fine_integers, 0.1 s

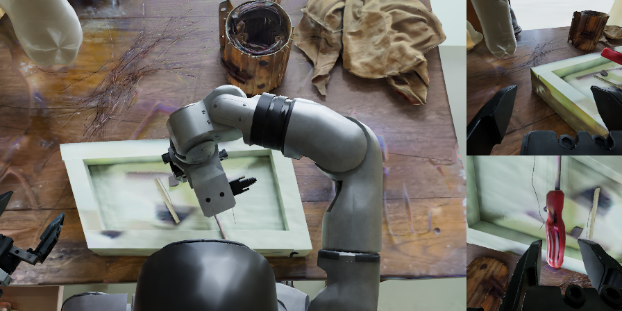R 232 38 122, 4 2 -100, -42 91 0, 39. L 166 272 136, 89 -37 -27, -38 -93 4, 81. Camera -3 -7 857, 33 -2 -94, 1 -100 2
23169,3756,12154,-6677,30272,159,3881,16574,27249,13564,22751,-4099,17134,8140

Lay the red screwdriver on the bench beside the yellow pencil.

23494,3667,10472,-6801,30253,181,3910,16572,27247,13569,22751,-4103,17135,8140
